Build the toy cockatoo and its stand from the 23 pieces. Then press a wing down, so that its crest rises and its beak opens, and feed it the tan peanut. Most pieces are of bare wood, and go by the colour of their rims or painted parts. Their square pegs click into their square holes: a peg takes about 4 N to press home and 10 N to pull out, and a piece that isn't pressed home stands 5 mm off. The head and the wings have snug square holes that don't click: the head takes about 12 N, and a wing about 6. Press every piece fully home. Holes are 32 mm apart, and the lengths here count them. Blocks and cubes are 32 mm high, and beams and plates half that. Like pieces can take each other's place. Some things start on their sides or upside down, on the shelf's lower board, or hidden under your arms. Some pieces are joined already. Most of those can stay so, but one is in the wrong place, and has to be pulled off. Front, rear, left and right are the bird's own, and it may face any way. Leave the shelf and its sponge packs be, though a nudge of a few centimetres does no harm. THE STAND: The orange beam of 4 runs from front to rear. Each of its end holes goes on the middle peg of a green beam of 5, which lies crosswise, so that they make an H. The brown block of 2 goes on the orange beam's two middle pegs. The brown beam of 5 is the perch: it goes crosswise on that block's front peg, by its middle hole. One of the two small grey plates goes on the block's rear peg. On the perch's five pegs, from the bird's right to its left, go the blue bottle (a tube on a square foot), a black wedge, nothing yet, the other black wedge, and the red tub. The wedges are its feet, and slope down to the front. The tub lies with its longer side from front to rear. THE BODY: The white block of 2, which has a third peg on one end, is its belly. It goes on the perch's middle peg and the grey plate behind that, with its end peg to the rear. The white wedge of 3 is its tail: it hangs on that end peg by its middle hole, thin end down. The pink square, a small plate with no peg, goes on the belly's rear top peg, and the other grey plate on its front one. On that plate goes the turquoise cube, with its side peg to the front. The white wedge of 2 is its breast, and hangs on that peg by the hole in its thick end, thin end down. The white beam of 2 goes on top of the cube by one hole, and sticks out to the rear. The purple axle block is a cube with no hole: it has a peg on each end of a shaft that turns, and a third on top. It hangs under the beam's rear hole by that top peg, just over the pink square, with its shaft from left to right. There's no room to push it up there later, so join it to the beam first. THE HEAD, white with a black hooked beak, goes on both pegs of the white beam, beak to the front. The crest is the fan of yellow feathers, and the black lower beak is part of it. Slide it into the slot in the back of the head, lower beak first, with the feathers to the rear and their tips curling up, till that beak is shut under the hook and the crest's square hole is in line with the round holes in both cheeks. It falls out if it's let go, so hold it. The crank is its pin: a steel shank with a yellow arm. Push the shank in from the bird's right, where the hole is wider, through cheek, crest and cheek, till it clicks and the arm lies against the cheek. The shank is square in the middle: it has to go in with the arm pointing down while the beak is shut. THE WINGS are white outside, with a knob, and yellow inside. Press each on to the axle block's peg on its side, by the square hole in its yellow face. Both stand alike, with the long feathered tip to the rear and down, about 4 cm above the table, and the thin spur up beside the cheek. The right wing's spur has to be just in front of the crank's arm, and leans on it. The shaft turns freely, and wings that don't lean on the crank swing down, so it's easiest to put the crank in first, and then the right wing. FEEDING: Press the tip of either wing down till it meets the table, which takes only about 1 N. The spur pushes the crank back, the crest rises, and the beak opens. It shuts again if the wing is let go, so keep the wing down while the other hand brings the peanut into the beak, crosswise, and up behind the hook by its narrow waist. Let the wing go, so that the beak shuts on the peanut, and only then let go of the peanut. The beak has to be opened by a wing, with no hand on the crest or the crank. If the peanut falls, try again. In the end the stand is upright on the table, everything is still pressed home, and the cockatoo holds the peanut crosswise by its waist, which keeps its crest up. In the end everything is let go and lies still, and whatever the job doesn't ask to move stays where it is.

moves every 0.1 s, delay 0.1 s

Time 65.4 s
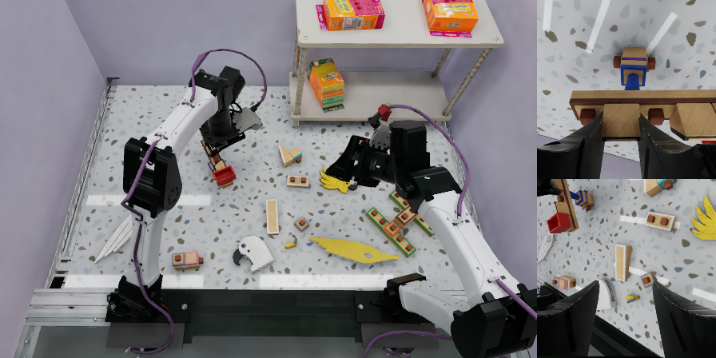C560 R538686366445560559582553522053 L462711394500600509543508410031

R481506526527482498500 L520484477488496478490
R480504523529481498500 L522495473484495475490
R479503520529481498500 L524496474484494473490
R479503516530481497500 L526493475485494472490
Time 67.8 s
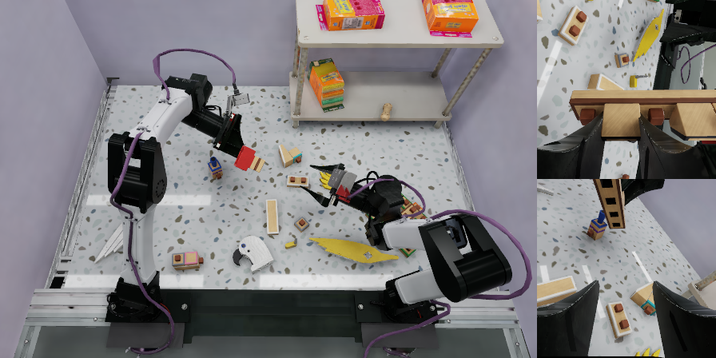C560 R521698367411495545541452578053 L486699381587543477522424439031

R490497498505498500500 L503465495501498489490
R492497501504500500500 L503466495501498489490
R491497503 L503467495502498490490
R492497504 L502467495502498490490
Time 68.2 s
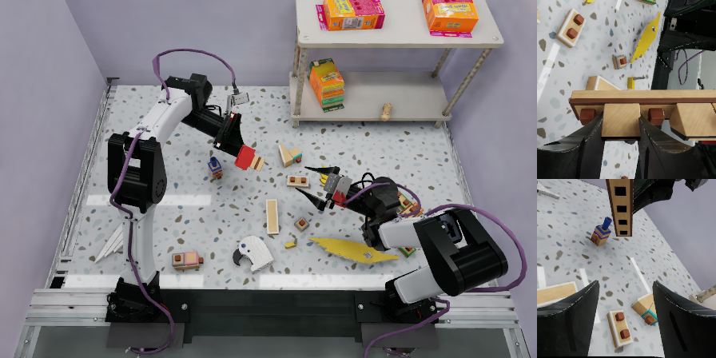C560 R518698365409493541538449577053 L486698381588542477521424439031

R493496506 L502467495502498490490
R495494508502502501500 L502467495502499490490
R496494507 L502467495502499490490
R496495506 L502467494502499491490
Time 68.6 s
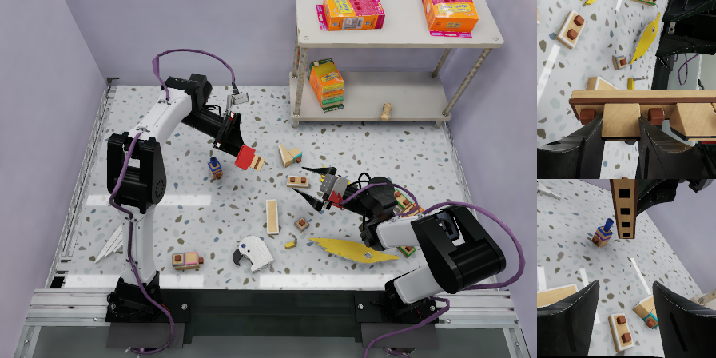C560 R516698365409493541538448577053 L486698381588542478521424439031

R497496504 L502467494501499491490
R497496504 L502467494501499491490
R497496504 L502467494501499491490
R498496505 L502467494501499491490
R498496505 L502467494501499491490
R498496505 L502469495502499491490
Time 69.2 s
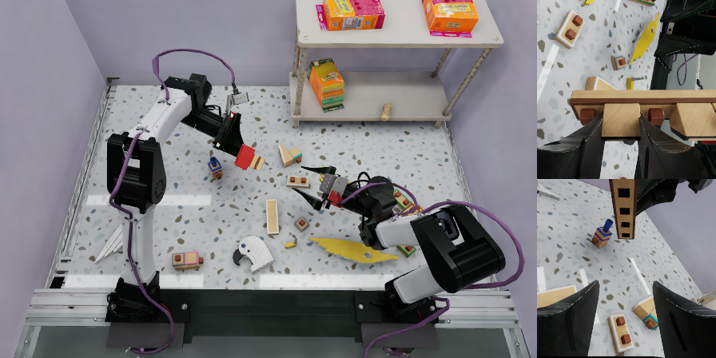C560 R516698366409493541538448577053 L486697380588541478520423439031

R498496504 L502474497502499492490
R498496504 L502484498501499494490
R498496504 L503494500499500496490
R498496503 L502499500
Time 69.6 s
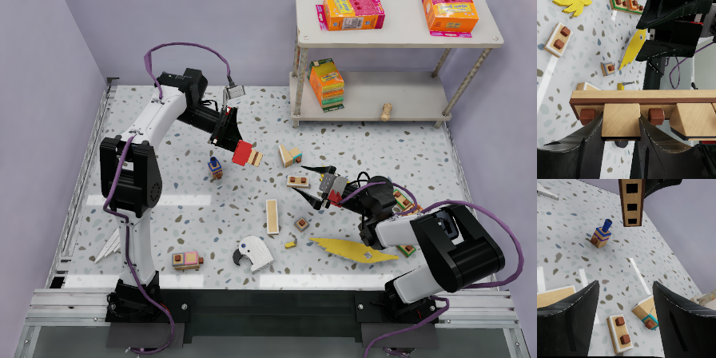C560 R516698366409493541538448577053 L486690379591537479516424437031

R498497503 L502499501
R498497503 L502500501
R498497503 L502500501
R498497503 L502500502
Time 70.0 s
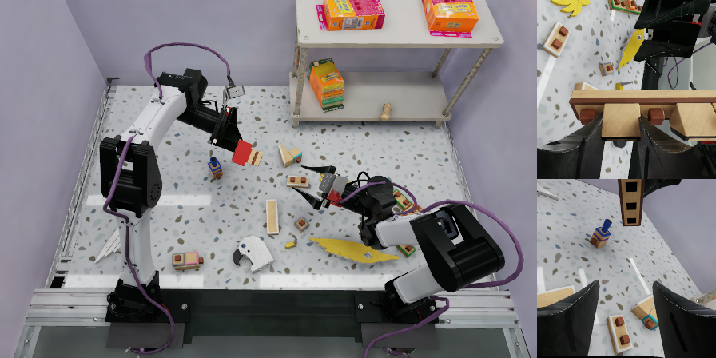C560 R516698366409493541539448576053 L486690379591536479516423438031

R498496502 L502500502
R498496502 L502500502
R499497502 L502500502
R499497502 L502500502
R499497502 L502500502
R499497502 L501501502
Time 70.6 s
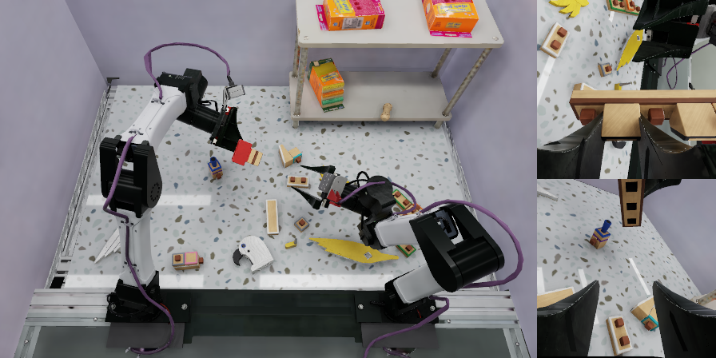C560 R516697366409493541539448576053 L486690379591535479516423438031

R499498502 L501502502
R499498501 L501503502
R500498501 L501503502
L500503502
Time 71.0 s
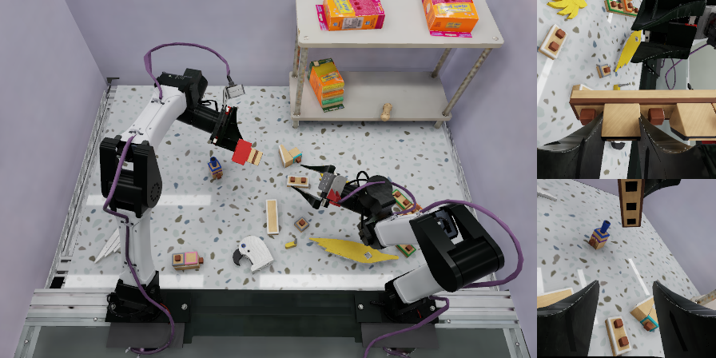C560 R516697366409493542539448576053 L486689379592534479515423438031

L500503502
L500503502
L500502502
L500502502501499500490
L500502502
L501503502
L501502501
L500503500
L500503500
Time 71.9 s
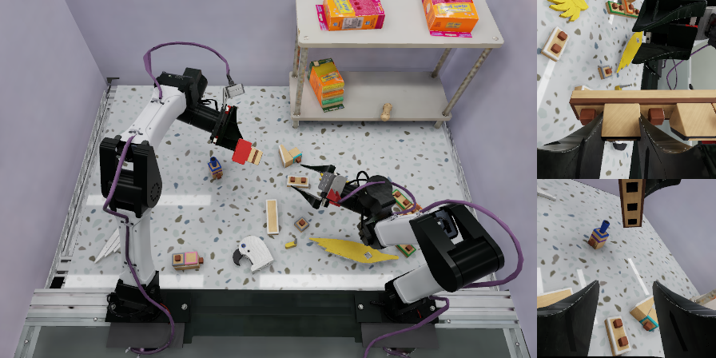C560 R516697367409493542539448576053 L487689380592534480515423437031

L500502499
L500502499
L500502499
L500502499
L500502499
L500502499
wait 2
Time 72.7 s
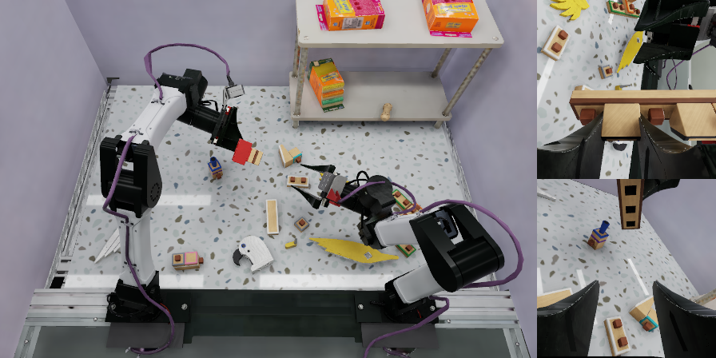C560 R516697367410492542539448576053 L487690380592534480515423438031

hold
L500498499
hold
hold
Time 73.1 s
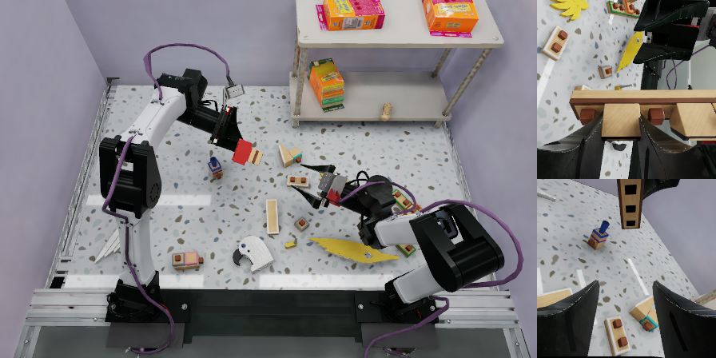C560 R516697367410492542539448576053 L487690379592534480515423438031

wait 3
L493495503502500506490
L486489507505500512490
L477496512509500518490
L468509515511500524490
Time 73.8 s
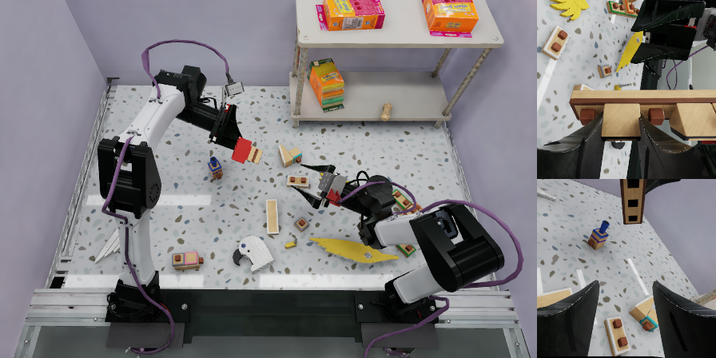C560 R516697367410492542539448576053 L486686380591537481517425436031

L461530514508500528490
L457540514507501531490
L454542516507502532490
L452544517507503533490
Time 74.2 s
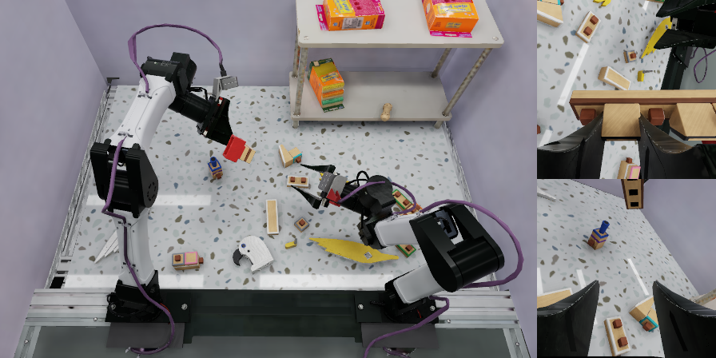C560 R516697367410492542539448576053 L477687384582555488532438429031

L448546517506503533490
L446546517506503533490
L457537513504503526490
L455535513504504526490
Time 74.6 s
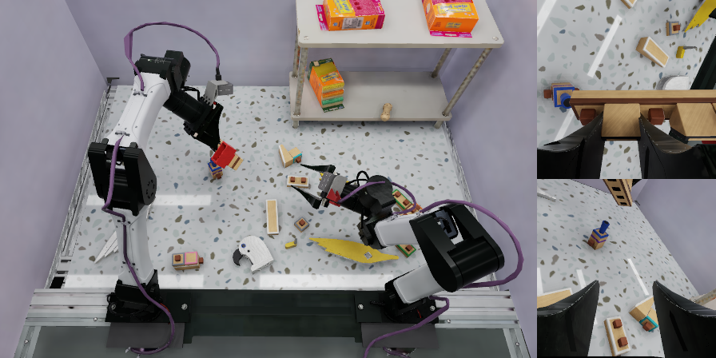C560 R516697367410492542539448576053 L466695387567574493545453424031

L453535513503504527490
L460531511502504524490
L454532512501504525490
L450533512501505527490
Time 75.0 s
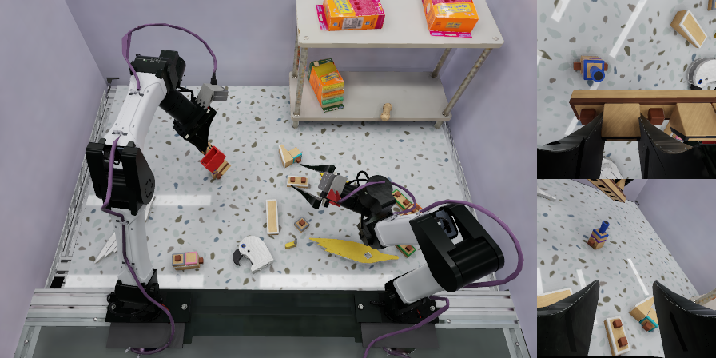C560 R516697367410492542539448576053 L457699389553585496551465421031

L457530511500504524490
L452531511500505526490
L448531510500505527490
L455529509500505524490
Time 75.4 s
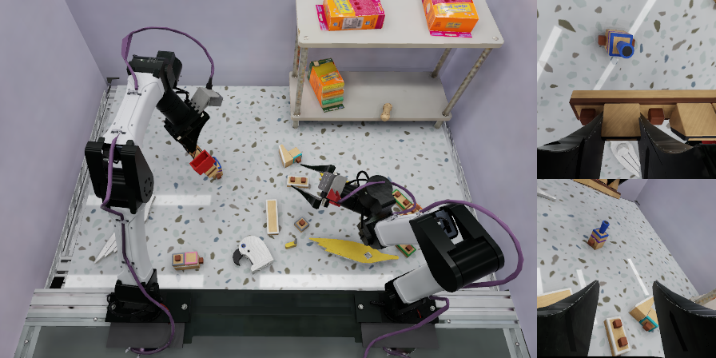C560 R516697367410492542539448576053 L448703391538593498554476419031

L450532509499505526490
L447534509499505527490
L453531509499505525490
L453536508499505525490
